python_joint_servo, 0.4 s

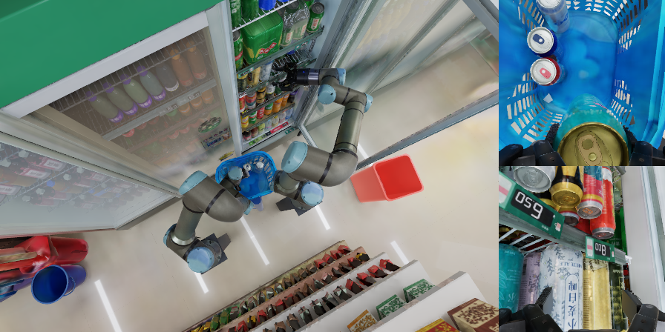R joints 38 -86 105 -87 -22 -114, 577 -429 1285, 64 69 -34, -73 68 0, 77. L joints 23 -52 132 -167 -89 -150, 290 -13 792, -1 6 -100, -99 11 1, 66. Camera 49 18 2397, 18 -10 -98, -50 -87 0
right.servo_j([0.660, -1.508, 1.841, -1.510, -0.382, -1.981])
right.gripper.move(0.077)
left.servo_j([0.398, -0.902, 2.300, -2.918, -1.545, -2.621])
left.gripper.move(0.066)

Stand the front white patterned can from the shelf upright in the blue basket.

right.servo_j([0.698, -1.455, 1.804, -1.604, -0.367, -1.903])
left.servo_j([0.397, -0.815, 2.292, -2.997, -1.545, -2.622])
left.gripper.move(0.025)
